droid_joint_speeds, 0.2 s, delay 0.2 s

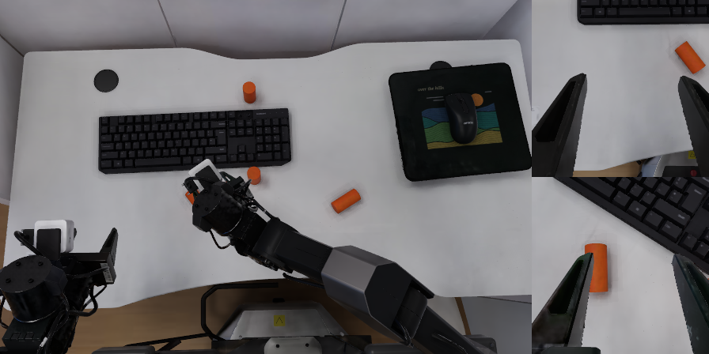R joints 60 142 -114 13 -22 13, 355 159 132, 59 42 -69, 57 -82 -2, 55. L joints 0 60 -41 17 0 0, 250 330 257, 72 0 -69, 1 -100 0, 59. Camera 196 53 945, 21 0 -98, -1 -100 0

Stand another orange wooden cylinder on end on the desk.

[0.03, 0.14, -0.01, -0.09, -0.02, 0.03, 0.41, -0.01, 0.00, 0.00, 0.00, 0.01, 0.00, 0.35]
